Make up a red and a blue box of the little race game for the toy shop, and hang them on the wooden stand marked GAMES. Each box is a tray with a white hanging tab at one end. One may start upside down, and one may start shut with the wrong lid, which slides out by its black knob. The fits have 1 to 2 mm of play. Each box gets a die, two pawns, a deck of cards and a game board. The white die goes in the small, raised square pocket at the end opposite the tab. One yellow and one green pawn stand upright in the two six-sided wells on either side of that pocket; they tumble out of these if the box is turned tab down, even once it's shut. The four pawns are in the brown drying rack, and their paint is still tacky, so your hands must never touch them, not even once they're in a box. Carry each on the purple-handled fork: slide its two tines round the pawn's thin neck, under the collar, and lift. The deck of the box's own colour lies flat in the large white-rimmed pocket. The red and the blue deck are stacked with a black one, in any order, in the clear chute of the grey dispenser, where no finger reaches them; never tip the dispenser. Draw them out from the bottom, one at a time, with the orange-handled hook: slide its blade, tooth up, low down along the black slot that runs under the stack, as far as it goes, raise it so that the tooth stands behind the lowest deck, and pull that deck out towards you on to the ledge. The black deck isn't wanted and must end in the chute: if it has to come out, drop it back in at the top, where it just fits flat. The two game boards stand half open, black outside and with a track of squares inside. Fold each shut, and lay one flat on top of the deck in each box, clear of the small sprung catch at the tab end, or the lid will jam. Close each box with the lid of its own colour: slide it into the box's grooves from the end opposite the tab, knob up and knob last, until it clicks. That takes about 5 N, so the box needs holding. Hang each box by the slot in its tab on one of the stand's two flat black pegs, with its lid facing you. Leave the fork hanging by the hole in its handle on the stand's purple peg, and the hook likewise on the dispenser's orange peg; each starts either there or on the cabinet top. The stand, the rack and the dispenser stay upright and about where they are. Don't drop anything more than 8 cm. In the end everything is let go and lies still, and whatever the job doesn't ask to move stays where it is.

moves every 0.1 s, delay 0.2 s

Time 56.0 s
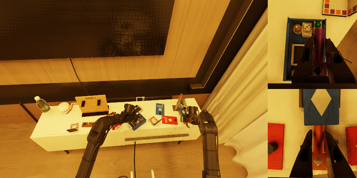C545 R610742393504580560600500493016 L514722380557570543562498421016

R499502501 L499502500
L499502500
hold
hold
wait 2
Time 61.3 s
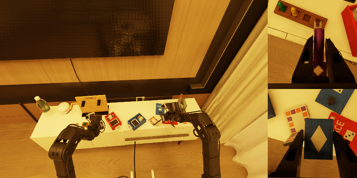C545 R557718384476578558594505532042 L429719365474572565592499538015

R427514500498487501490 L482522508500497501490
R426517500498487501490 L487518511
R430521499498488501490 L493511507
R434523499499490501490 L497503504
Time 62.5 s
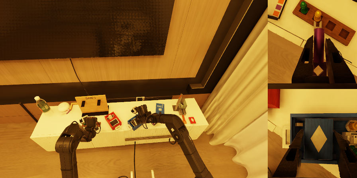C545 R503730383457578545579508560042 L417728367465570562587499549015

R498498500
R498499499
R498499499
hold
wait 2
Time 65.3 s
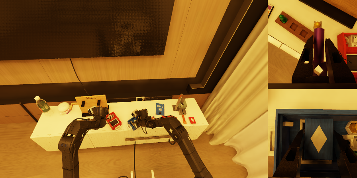C545 R504739385458573554580501561042 L433715379461569561584499555015

R501502498 L537505512499500500490
R501502498 L523507506
R501502499 L514508503500499500490
L507506500
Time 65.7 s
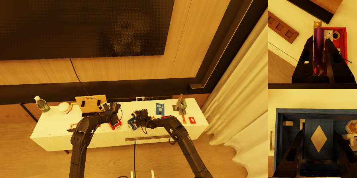C545 R504739385458573554579501561042 L449715385460569560582499557015

L503502500
hold
hold
hold
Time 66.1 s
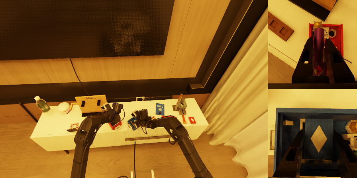C545 R504739384458573554579501561042 L452717386459569560582499557015

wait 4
R499491500 L499509498
R500483500 L498517497499500499490
R499476501 L498519496
R498472502 L498517497
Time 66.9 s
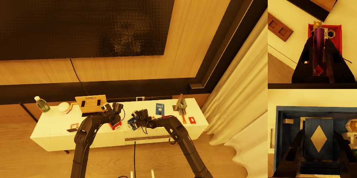C545 R505739384459574553579500561042 L452717386460569560582498557015

R497469506502501507490 L499510499
R497470507502501511490 L499507500
R500484506502501509490 L498505501
R501498503501501506490 L498506500
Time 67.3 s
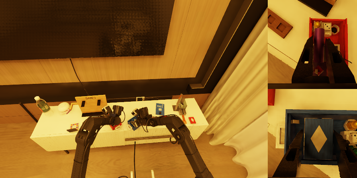C545 R504731383456574551579504562042 L452722385460570559582499557015

R502503503501501503490 L499505500
R502503502 L499504500
R500500502 L499502500
R500498503
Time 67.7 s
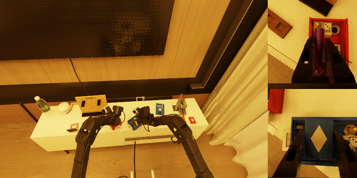C545 R504729383451570552578509562042 L452723385460570559582498557015

R500498503
R500498503
R500499502
hold
hold
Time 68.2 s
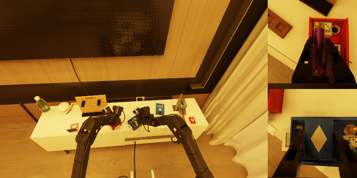C545 R504729384451569553578509562042 L452724385460570559582498557015

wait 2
R500507498 L499501500
R500514496500499500490 L499501501500499501490
R500521496 L500502500
R500524497 L500503500
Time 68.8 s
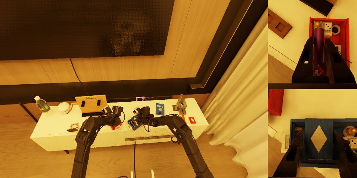C545 R503729384450568554578509561042 L452724385460570559582498558015

R500519498 L501503500
R500515498 L501504500
R500511499 L501505500
R500509499 L501505500
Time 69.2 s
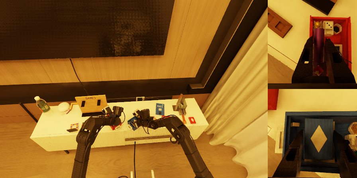C545 R503736383450569553578510562042 L452725385459570559582499558015

R501505499 L500505500
R500503499 L500505500
L499503500
L499501500
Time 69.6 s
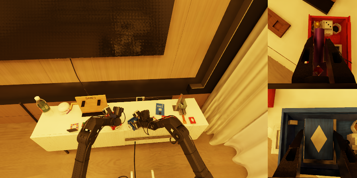C545 R503738383450569553578510562042 L452727385459570559582499558015

L500500500
R500502498
R500501499
hold
R502500499 L500503500
R504499500 L500507500
R506500499500500498490 L500506499
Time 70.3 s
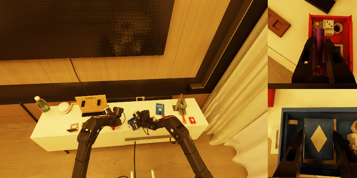C545 R503739383450569553578509562042 L452728385459570559581499558015

R507502499500501497490 L499504499
R504503498500501496490
R500503498499500496490
R498503498499500496490
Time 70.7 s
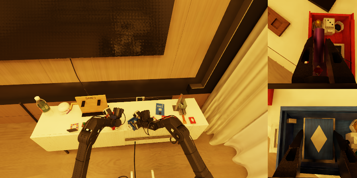C545 R505739383451569553578507562042 L452729385459570559581499558015

R498505497499500495490
R498505498499500495490
R498506497499500495490
R498505497499499497490
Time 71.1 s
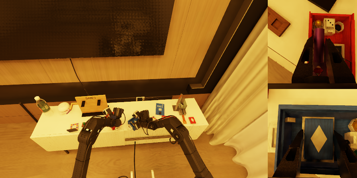C545 R505739383456572554579503562042 L452729385459570559581499558015

R499505497
R499505497
R499505497
R499505497
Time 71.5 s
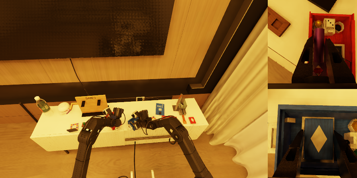C545 R505739383458573554579500561042 L452729385459570559581499558015

R499504497
R499503498
R500502499
R500502499
R500502498
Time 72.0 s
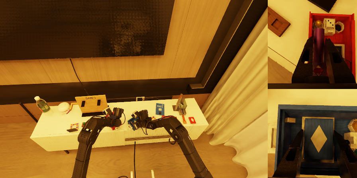C545 R505739384458573554579500562042 L452729385459570559581499558015

R500502499
R500502499
R500502499
R500502499
R500502499
R500502499
R500502499499500500514 L504498496
R500502499499500500510 L507496492
R500487499500501500506 L508495489
R502472501 L509494488
R512461499 L506482491
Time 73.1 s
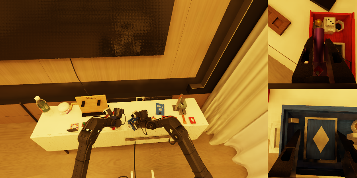C545 R504739383457573553578501562051 L453729384458569559581499558015

R519451500502501502500 L504470496
R540448496504502503500 L485470494501499498490
R557449494506503503500 L467476490501498498490
R572457491506505502490 L449490482499497500490
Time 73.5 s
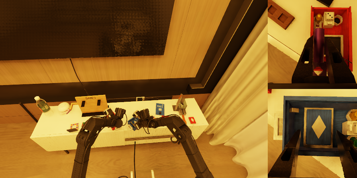C545 R508734378458577549577502563051 L454723380459570558582500558015

R574460491507505502490 L443501478499496500490
R572469491507505502494 L441507477499496500490
R571478491507505501500 L441508477499496501490
R562488494507504500500 L446506479500497501490
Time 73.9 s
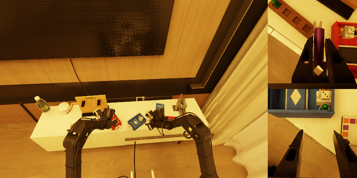C545 R532725373457575550578503562042 L436719374458571557580498561015

R552496495506504500500 L451503481501497501490
R537499498505504500500 L464509491
R528501499504503499500 L474517500
R515496503504501499500 L484521506
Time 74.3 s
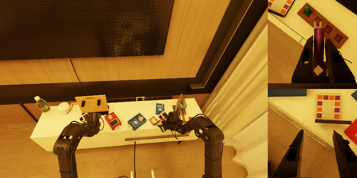C545 R552724369457572555580502560041 L417721367456570556578498563015

R508493505504501500500 L487520507
R503490506504501500500 L494511505
R502491505503501500500 L498503503
R502490505503501500500 L500499502
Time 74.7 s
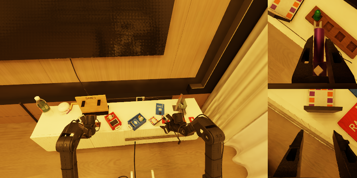C545 R557726368458572556580502559041 L411728368455570555577499564015

R502490506504501500500
R501492505503501500500
R501494503
R500496502
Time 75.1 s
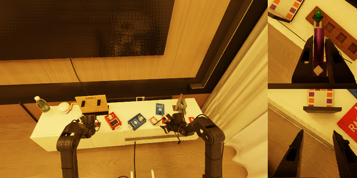C545 R557726369458571556581501559041 L410729368455570555577499564015

R500498501
hold
hold
R496508508 L498501504
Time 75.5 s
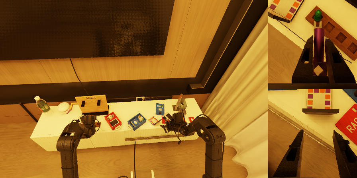C545 R557725369458570557581500559041 L410729368455570555577499564015

R492517515500502500500 L495502508
R489521519 L493503508
R486524516 L494504505
R485515518 L495503504
R484508518 L495502505
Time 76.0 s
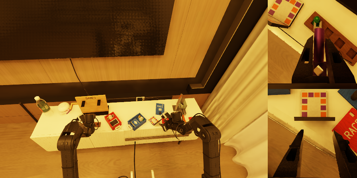C545 R556729375460570559583499556041 L408728371455570556577498564015

R484506518 L496501504
R484507518 L498501501
R486512515 L500496499500500500490
R488515513 L500490497501500500490
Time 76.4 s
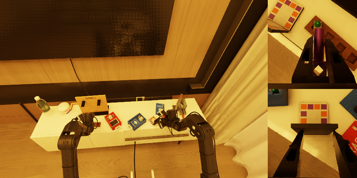C545 R551731382460570559582499557041 L407729373455570556577498564015

R492513506497499499536 L500483498502500500490
R496510500496499498536 L500478501503500500490
R500502495495500497523 L501473500
R504495493496500497505 L501468500
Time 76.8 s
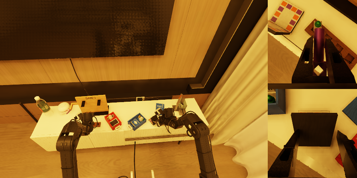C545 R548735386461571558582499557062 L407724373455568558577497564015

R504493493497500498500 L519476507
R503491496498500498500 L537488513500501500490
R502495498 L554498516498503499490
R500498499 L556498516498503500490
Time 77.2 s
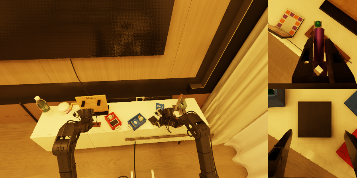C545 R549735384464576554583499556076 L410714374454567558577497564015

L557493518500503500490
L557492518500503499490
L556493519500504499490
L556496519499504500490
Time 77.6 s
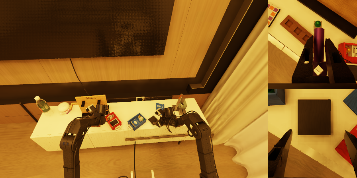C545 R550734383465577553583499556076 L430713381455568558578498562015

L554501517
L553505516500502500490
L543509512500502500490
L534510509
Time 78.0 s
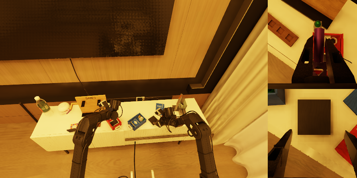C545 R550734383465577553583499556076 L449712388457569559580499560015

L521511504
L514510501
L507507498
L503503498
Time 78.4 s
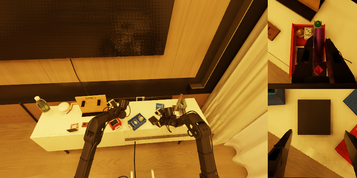C545 R550734383465577553583499556076 L461716392458569559581499558015

hold
hold
hold
hold
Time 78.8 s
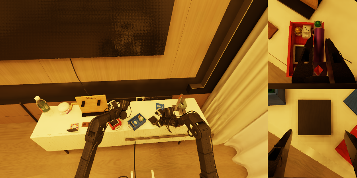C545 R550734383465577553583499556076 L462717392458569559581499558015

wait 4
R492510506500499501500 L500507500499501500490
R484519511501498501500 L499514501
R484522512 L498517500
R488525507498498500500 L498516499
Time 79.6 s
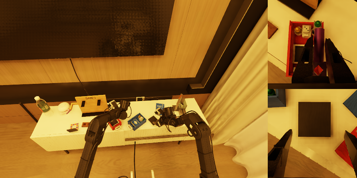C545 R548734385464576554582499557076 L462717392459569560581498558015

R493520507 L499513499
R494516508499501500500 L499509500
R496511504 L499507500
R498506501 L498507500
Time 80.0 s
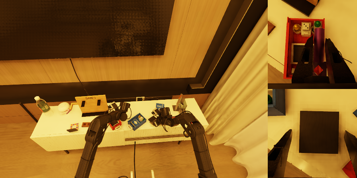C545 R544741388462576553581499558076 L462722391459569559581498558015

R500502501 L499506500
L499504500
L499503500
L499503500
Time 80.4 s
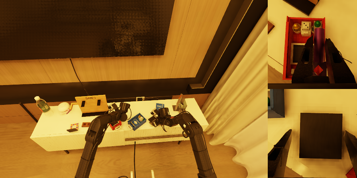C545 R543743389463576553581500558076 L462723391459569559581498558015

L499503500
L499503501
L499502500
hold
hold
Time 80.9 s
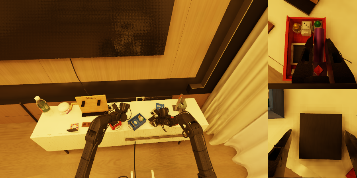C545 R543743389463576553582500558076 L462724391459569559581499558015

hold
hold
R501500500500500500470 L500500501
R501500500500500500470 L500501501
R501500500500500500482 L500503500
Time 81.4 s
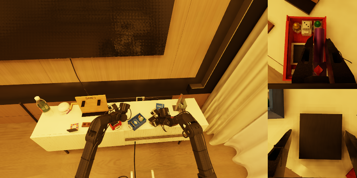C545 R543743389463576553582500558071 L462724391459569559581499558015

R500500500500500500486 L500504500
R500500500500500500486 L500506500
R500500499500499500486 L500507499
L500507499
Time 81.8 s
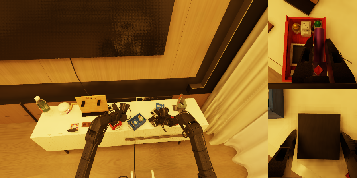C545 R543743389463576553582500558062 L462724392459569559581498558015

L501507499
L500505500
L500503500
hold
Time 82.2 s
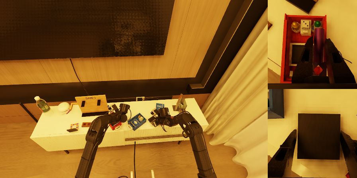C545 R543743389463576553582500558062 L462726392459569559581499558015

hold
hold
R499487501 L500503499
R499474502501501500490 L500505499
R492461502 L500506499
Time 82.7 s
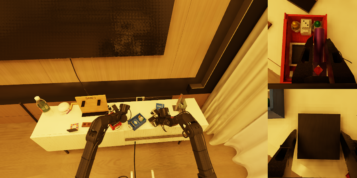C545 R543743389463577552581500558062 L462727392459569559581499558015

R484447506504500502490 L500507499
R469440506505498503490 L500505499
R462440504505499503490 L500503500
R448460498506498504490
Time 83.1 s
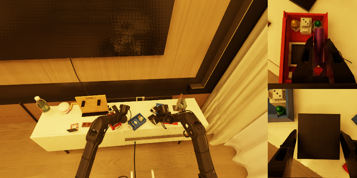C545 R540731388463577552581500558062 L462729391459569559581499558015

R439479493506497505490
R441505488504497505490
R447525486502497504490
R460528490502498503490
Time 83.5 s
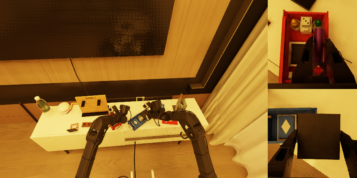C545 R522717388459571558581499559062 L462729391459569559581499558015

R469526492
R480520494
R487515494
R493505498
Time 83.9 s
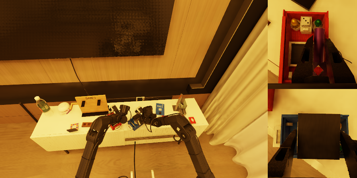C545 R509726384456569557579500561062 L462730391459569559581499558015

R497501499
hold
hold
hold
